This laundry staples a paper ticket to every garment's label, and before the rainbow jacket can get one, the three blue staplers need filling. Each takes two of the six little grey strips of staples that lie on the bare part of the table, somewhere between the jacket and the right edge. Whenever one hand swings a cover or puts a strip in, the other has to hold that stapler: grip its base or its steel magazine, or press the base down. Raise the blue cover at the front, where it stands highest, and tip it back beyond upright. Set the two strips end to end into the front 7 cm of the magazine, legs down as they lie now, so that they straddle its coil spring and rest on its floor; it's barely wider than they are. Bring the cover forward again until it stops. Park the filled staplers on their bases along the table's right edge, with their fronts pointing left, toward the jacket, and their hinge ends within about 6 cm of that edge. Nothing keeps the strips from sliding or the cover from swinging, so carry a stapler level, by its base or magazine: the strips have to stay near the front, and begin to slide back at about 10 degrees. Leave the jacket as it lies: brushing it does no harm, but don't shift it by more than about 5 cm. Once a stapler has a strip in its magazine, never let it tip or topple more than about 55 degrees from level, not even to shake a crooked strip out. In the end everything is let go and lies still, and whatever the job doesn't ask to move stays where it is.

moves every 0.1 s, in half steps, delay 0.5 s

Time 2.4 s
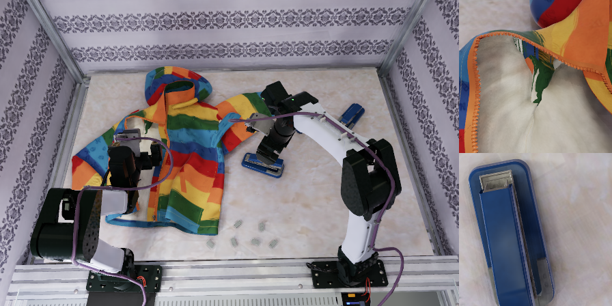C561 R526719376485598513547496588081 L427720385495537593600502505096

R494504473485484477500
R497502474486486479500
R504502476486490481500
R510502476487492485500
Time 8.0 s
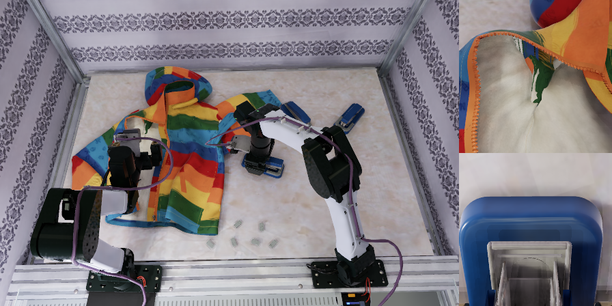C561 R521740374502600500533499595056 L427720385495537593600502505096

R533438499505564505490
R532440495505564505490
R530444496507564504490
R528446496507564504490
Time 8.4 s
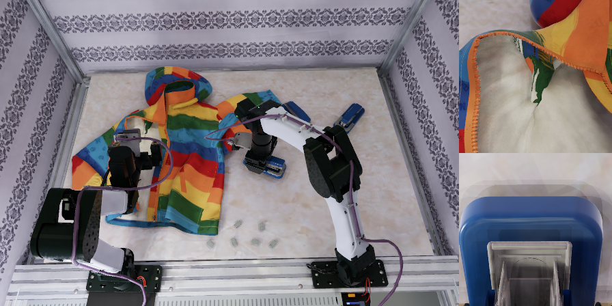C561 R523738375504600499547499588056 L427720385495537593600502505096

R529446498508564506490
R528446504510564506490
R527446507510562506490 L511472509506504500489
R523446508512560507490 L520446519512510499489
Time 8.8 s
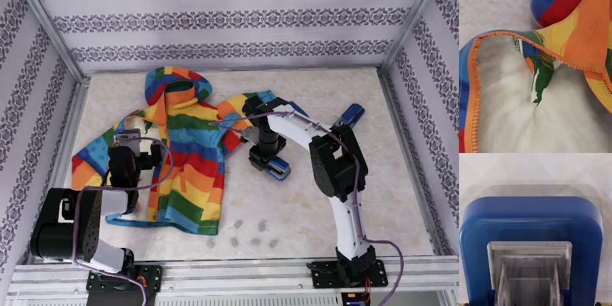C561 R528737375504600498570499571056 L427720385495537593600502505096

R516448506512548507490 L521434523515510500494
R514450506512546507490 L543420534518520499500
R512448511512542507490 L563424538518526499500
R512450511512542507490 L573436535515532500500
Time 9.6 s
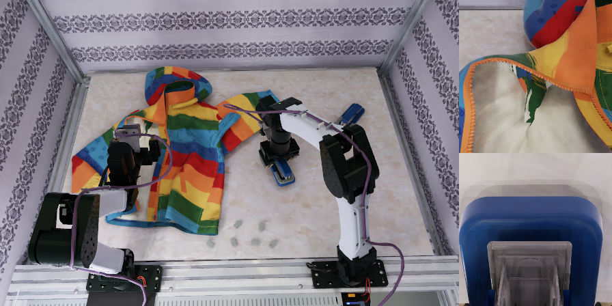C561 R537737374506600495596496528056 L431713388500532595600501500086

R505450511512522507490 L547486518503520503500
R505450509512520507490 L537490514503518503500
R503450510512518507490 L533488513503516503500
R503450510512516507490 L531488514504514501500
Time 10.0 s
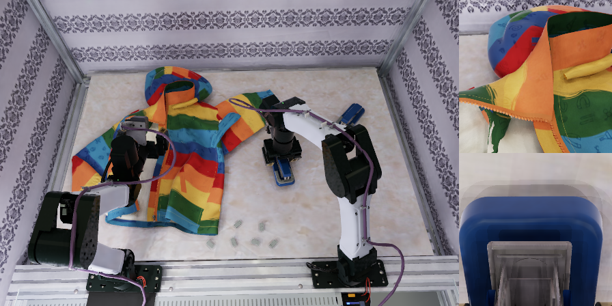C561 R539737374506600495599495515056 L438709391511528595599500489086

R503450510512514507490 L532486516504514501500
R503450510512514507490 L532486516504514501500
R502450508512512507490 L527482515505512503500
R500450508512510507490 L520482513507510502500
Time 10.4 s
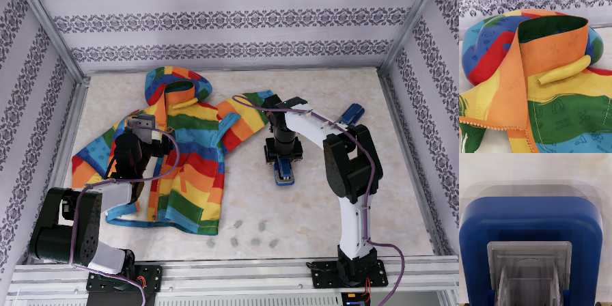C561 R540737374506600494600495508056 L443709392518528594598500482086

R500450508512508507490 L516484512505506503500
R498450509512508507490 L513486511504506501500
R498450509512506507490 L512486511504506501500
R498456509510504507490 L512486511504504501500
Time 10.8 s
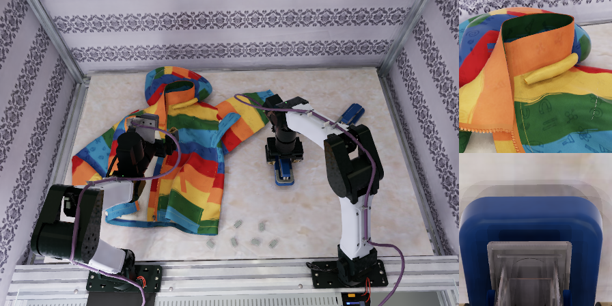C561 R540737374506600494600495503056 L446709393522529593597499477086

R499468504505502505490 L509488508
R500486500 L505492505
L502496501
L501496502
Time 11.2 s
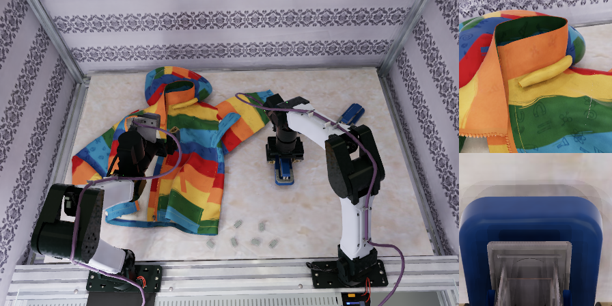C561 R540734374505600497600495501056 L447709393523528593597499476086

R506498498498512501490 L530500504500512500500
R513498501500526500490 L562504507500524500500
R517498501500532500490 L577506507500530500500
R519498501500536500490 L584506503500534500500
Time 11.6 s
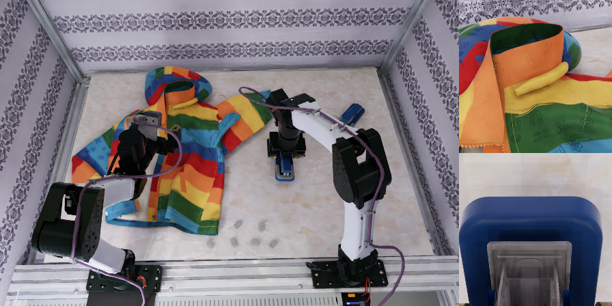C561 R540731375502600500600498500056 L448707394524527593597500475086

R520498498500538500490 L585502499502536499500
R520500496500538500490 L583498499502534499500
R521500494499538498490 L586500494502534499500
R523504491499540498490 L587502492502536499500
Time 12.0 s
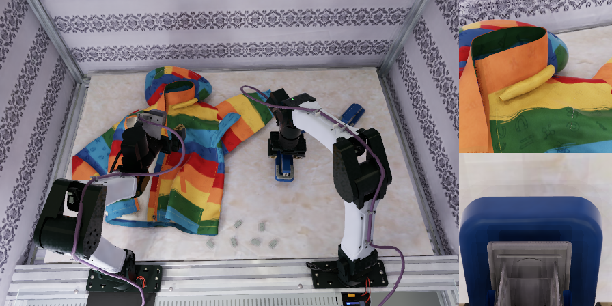C561 R541731375502600499600498491056 L455708395533528590594500466086

R521504492499538498490 L584506489500534500500
R523504493499540498490 L585506486500534500500
R522504498500540500490 L586506482500536500500
R522504498500538500490 L586508480498534499500
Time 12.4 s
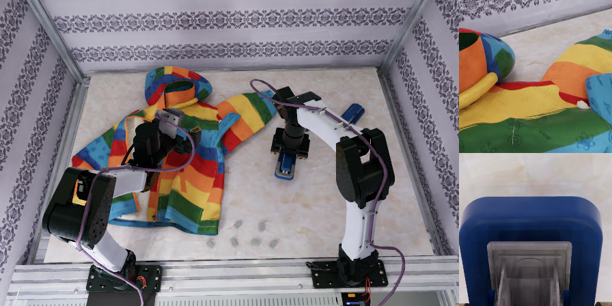C561 R544730376502600500596498473056 L469709395548528583586500450086

R522504496500538500490 L587512475496534501500
R520504496500538500490 L585516471496534501500
R520504496500540500490 L584518468496536501500
R520504496502540499490 L583522464494536502500
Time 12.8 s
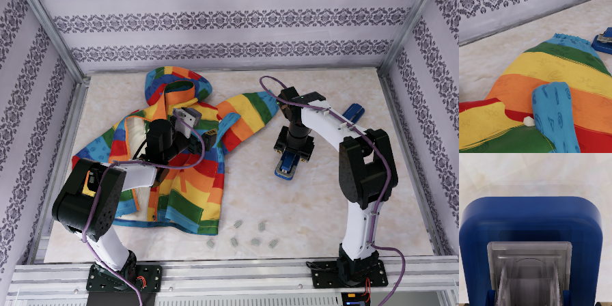C561 R547730376502600499589498455056 L483709394563527573576500435086

R520504496502540499490 L583524462493536504500
R518504499502538499490 L584522459493534504500
R513504502502528499490 L555520468493524504500
R513506501502528499490 L550530465493524506500
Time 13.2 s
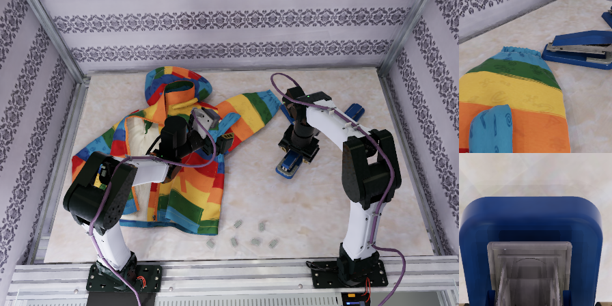C561 R551730376502600498579497438056 L498709391576526560562501422086

R515506500502530499490 L551540460491526507500
R518506499502534499490 L565546457492530509500
R515506502502526499490 L551542460492524509500
R515506502502528499490 L546548458491522511500
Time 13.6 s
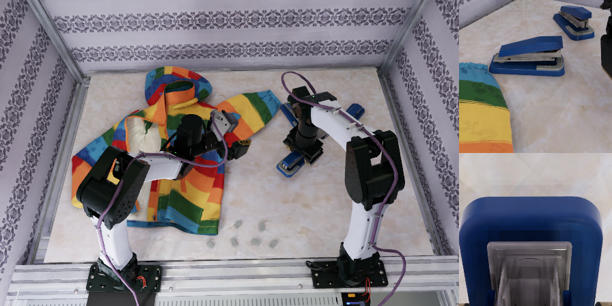C561 R554730375502600497566497425056 L512710386585526546547501412086

R515506502502530499490 L542554457491522511500
R517506501502534499490 L549566453491526513500
R515506500502526499490 L536560459491520513500
R516504499504534499490 L521568463490516515500
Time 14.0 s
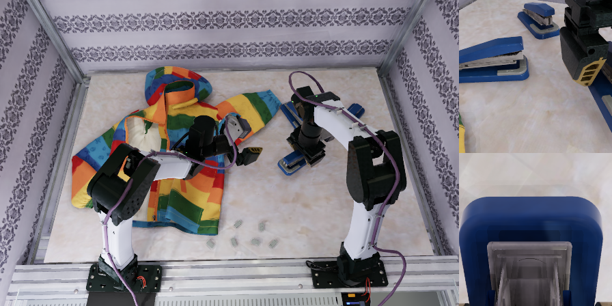C561 R556730375501600497554496416056 L522714380590528534535501406086

R519504501504538499490 L508568471492512515500
R517504501504534499490 L505560480492508515500
R516516504504530499490 L499548484493506510500
R511530503502526499490 L497530488494504508500
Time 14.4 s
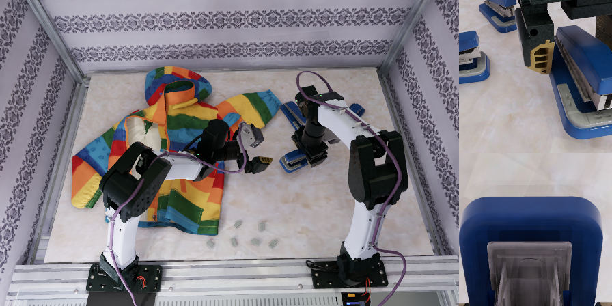C561 R558730375501600496541496409056 L530720374592532523524501403086

R507540502502518499490 L496518493495502505500
R505540505504510499490 L496516493493502504500
R502540506504506499490 L496516493493500504500
R502538508 L496518493493500504500
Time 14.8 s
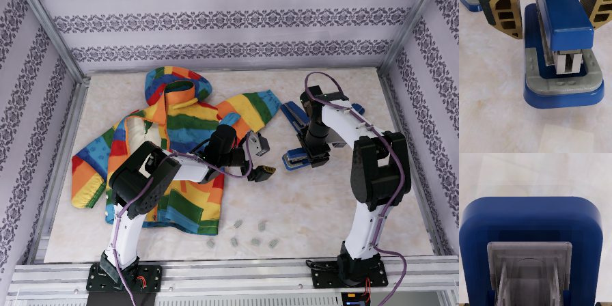C561 R561730375501600496526496403056 L531727371591537518520500402086

R500536508 L496516493493500504500
R502538506 L496514495495500504500
R501542504 L496512495
R502542501 L497508497
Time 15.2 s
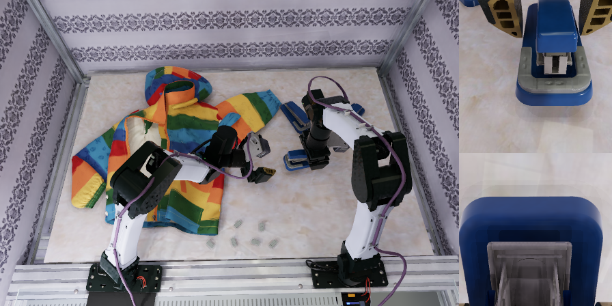C561 R562733374501600497519496402056 L531727371591537518519501402086

R502538501 L499504496
R502536499
R502534499
R501534498
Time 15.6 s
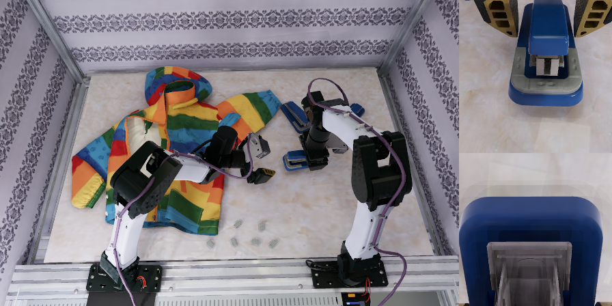C561 R561735375500600499518499402056 L531728371590539517519499402086

R503534497
R503534497
R501530498
R501522498
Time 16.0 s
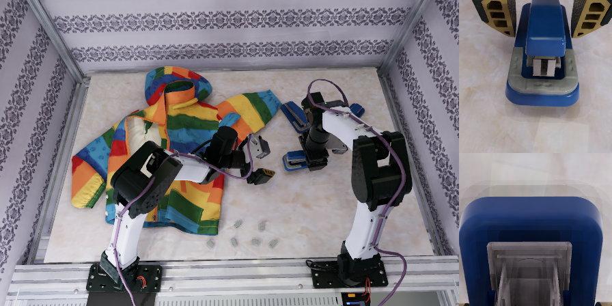C561 R561736376500600500518500402056 L531729371590539517519499402086

R502512499
hold
hold
hold
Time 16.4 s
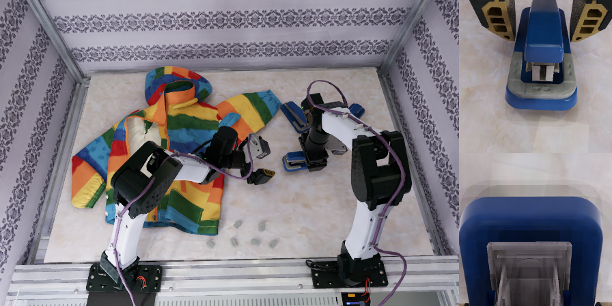C561 R561738375500600499518499402056 L531729371590539517519499402086

hold
hold
hold
hold
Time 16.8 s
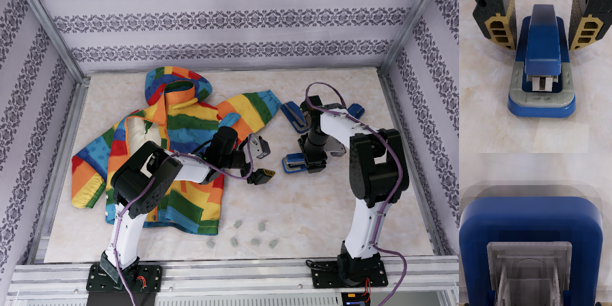C561 R561740375500600498518498402056 L531729370590539517519499402086

R501506498
R501512498
R501512498 L522514504
R501506502 L543530504
R501502502502498499521 L565542510
R499502504502498499521 L579536521
R492482502499498513516 L574512535509496493500
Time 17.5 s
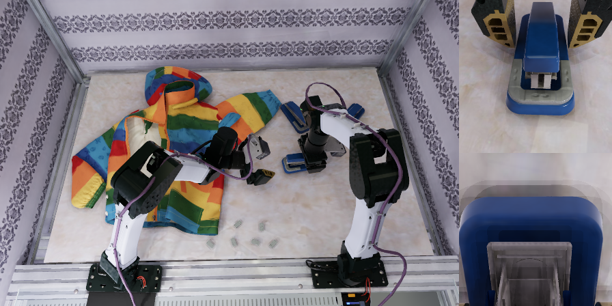C561 R562740375501600497518497402056 L531729370590540517519499402086

R485462500495498526500 L568496541510494493500
R470452496494500539491 L550502538509492495500
R457444496492498546491 L538510533507490496500
R446446493493496550494 L522510525504492499500
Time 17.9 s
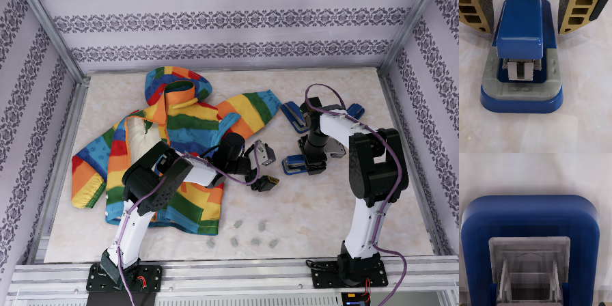C561 R562741375500600497518497402074 L538739367589543511515494401086

R443446491495496547500 L512508521502492499500
R450452491497496540500 L505508519501492502500
R456460492498496528500 L505508519501492502500
R461464494501496518500 L505508519501492502500
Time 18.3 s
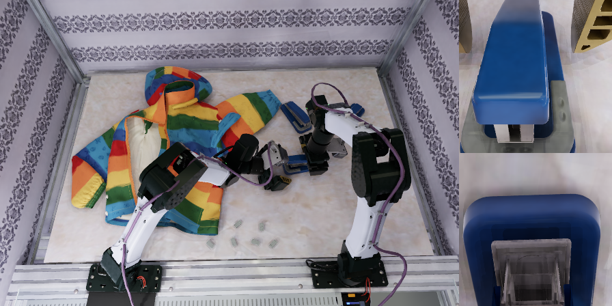C561 R560739375488599495515497401067 L547740370591540512515498401086

R465468495501496512500 L505508519501492502500
R468472497503496510500 L502508514501494502500
R465474495502496508500 L499508511
R463476496502496508500 L497508505
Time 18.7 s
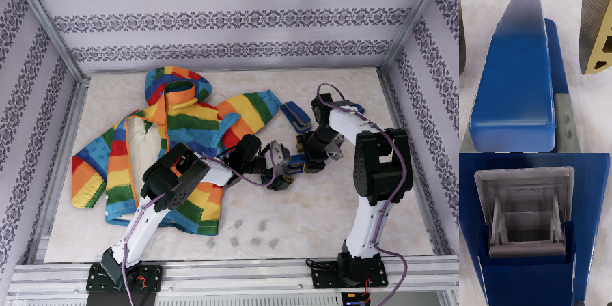C561 R555737374471595492515496401067 L548740370591539513515498401086

R468476497504498505500 L497508505
R475476499504500505500 L496506501
R479476500504500505500 L496506501
R482476501504500505500 L496506501
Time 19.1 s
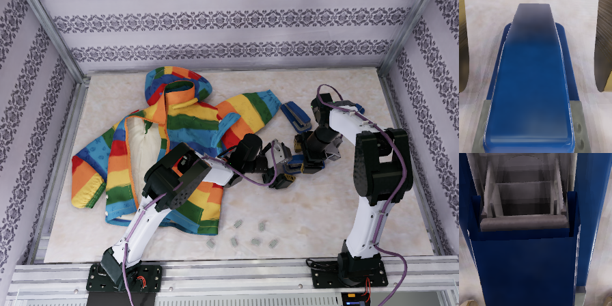C561 R553736374468594491516496401067 L549740372591538515517499401086

R482476501504498505500 L496506499
R482476501504498505500 L496506499
R484476502504498505500 L498506499
R488478503505500505500 L498506499
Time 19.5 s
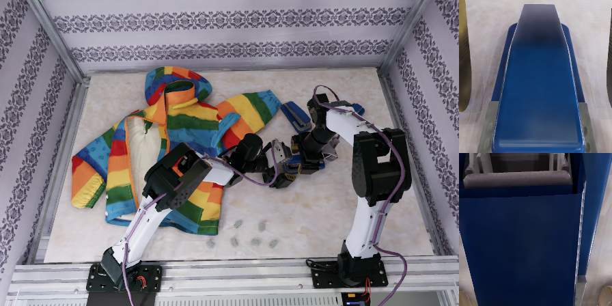C561 R551736373468594490516496401067 L549740372591538516517499402086

R493480504 L498506499
R497484505 L498506499
R499492502 L498506499
L498506499
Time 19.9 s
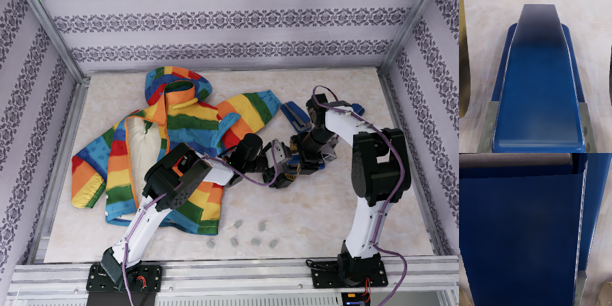C561 R550736373467594490517495402067 L549740372591538516517499402086

L499506498
L499506498
L499506498
L498506499
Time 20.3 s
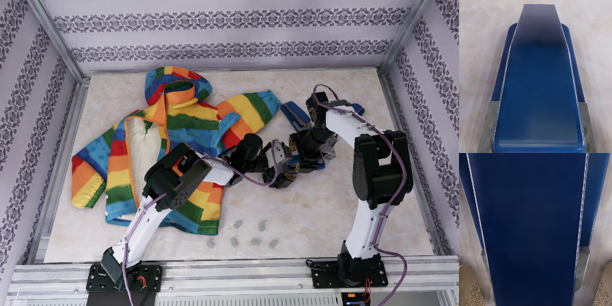C561 R549733373465594493517498401067 L549740372591538516517499402086

L498506499
L498506499
L499506498
L499506498
L498504499
L498504499
L498504499
L499504498
L499504498
R500502500500500500474 L499502498500500500460
R500500500500500500474 L498502501500500500460
R500502500500500500486 L498504499500500500478
L499504496498500501487
L499504496498502501487
L497504497498500501487
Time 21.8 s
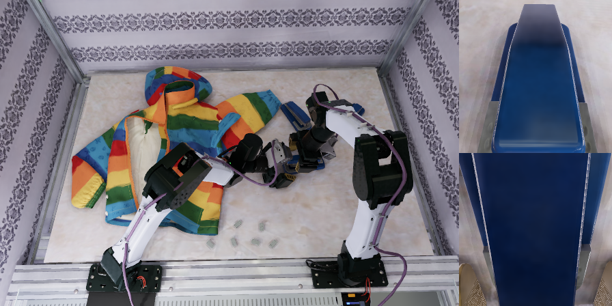C561 R549733373465594493517498401055 L549740373591539516518499402067

L498504499
L499504496
L499504496
L499504496
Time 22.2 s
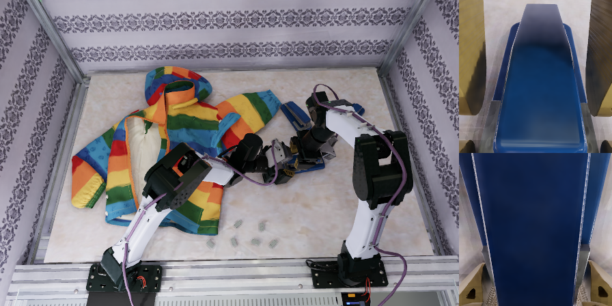C561 R549733373465594493517498401041 L549740372591539516518499402059

L499504496
L498504499
L498504499
L497504497
L499504496
L499504496
R500500500500500500480 L499504496
R500500500500500500480 L499504496
R500500500500500500489 L498504499
L497504497
L499504496
L499504496
R501500504500500500506 L499504496
L497504497
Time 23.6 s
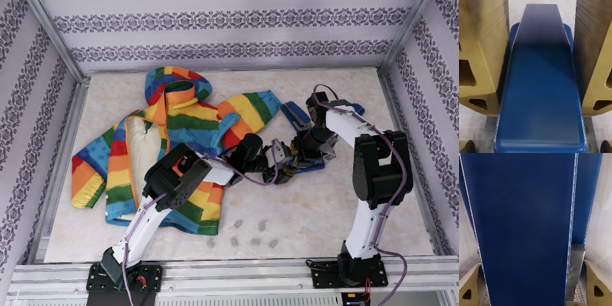C561 R549733373466594492517498401025 L549740372591539516518499402059

R515476502500498500500 L499504496
R530452502 L498504499
R552432506 L497504497
R571420507 L497504497
R591426512 L499504496
R608436515505498495500 L499504496
R593458513504500491500 L499504496
R602478515504500486500 L499504496
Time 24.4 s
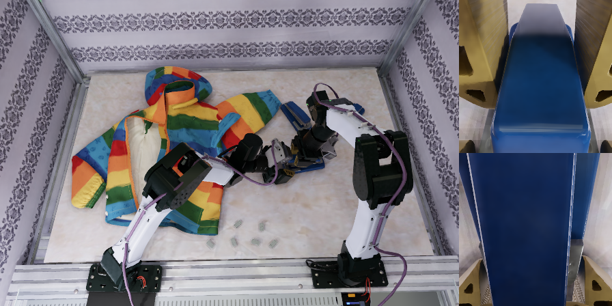C561 R549730373465593491518497402025 L549740373591539516518499402059

R611494516502500485500 L499504496
R598500514502500485500 L499504496
R604520516500498485500 L499504496
R606536515500496485500 L499504496
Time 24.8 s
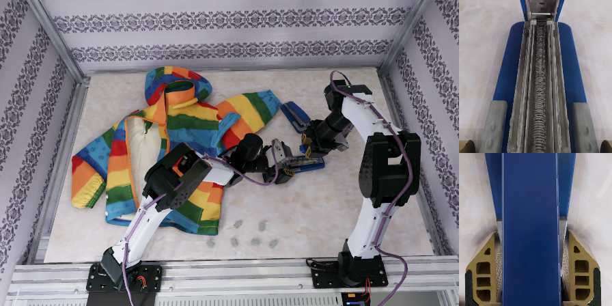C561 R558720375459591490519498402025 L549740373591539517519499402059

R598538516499496484500 L499504496
R600554515501496481500 L498504494
R592566515500494479500 L498504494
R587572515502492479500 L498504494
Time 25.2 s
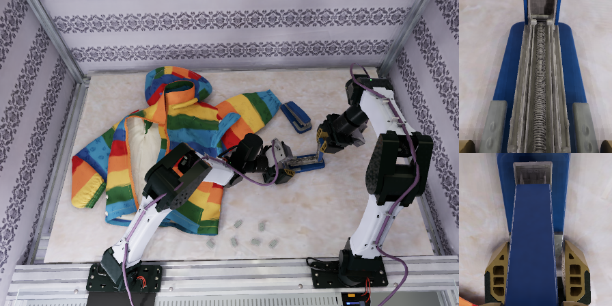C561 R567717376458590492517499401025 L549740373591539517519499402059

R584574511500490477500 L498504494
R578580511499488475500 L499504496
R567582510499488475500 L499504496
R561582510500488477500 L499504496
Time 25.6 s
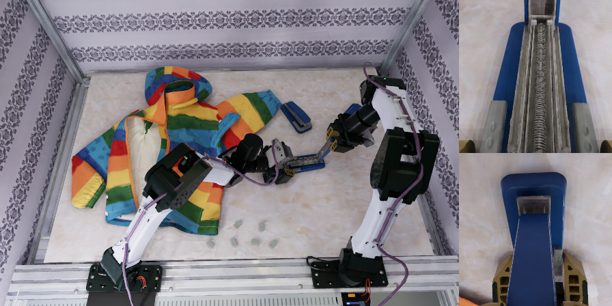C561 R574718377455589492514499401025 L549740373591539517519499402059

R552580508498488480500 L499502496
R545580506499488482500 L499502496
R541578505498488484500 L499502496
R538576504498490486500 L497502497
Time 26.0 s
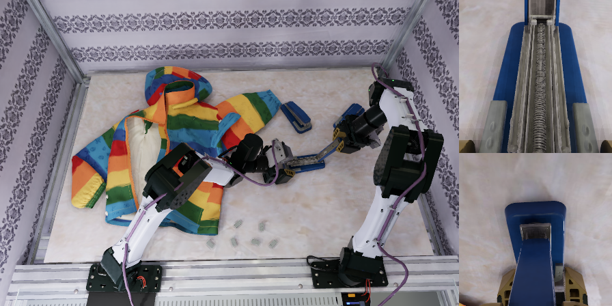C561 R580720378456589493513499401026 L549740373591538517519499402059

R532572501497490488500 L497502497
R523566502498490492500 L499502496
R518558499496492495500 L499502496
R514552498496492495500 L499502496
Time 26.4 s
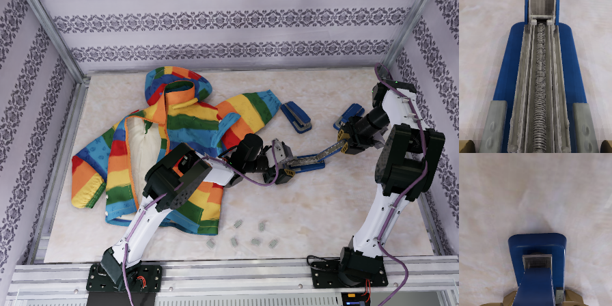C561 R584724379460591494514499401026 L549740373591538517519499402059

R510548497497492497500 L499502496
R510546497495492497500 L499502496
R505540496496492499500
R501532496496494501500
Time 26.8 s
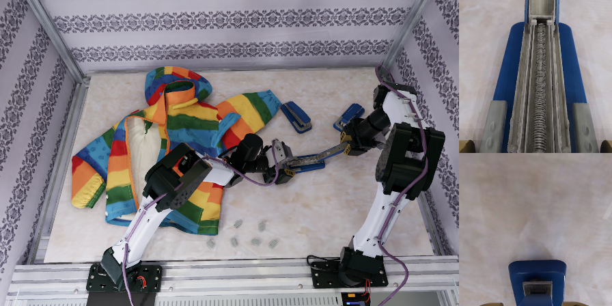C561 R587727379464593494515499401025 L549740373591538517519499402059

R497526497 L499502496
R495524497 L499502496
R495520497 L499502496
R493518496
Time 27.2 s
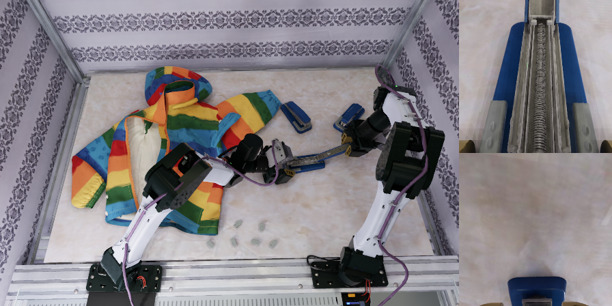C561 R589730380466594493516498401025 L549740373591538517519499402059

R493514496
R493514496
R491510496
R491508496
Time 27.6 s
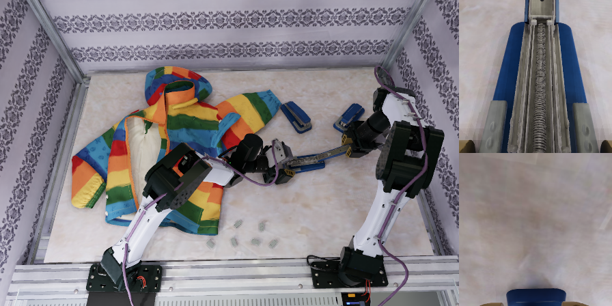C561 R590731380467594493517498401025 L549740373591538517519499402059

R490508494
R490508494
R495502497497498505537
R499498498497498505537
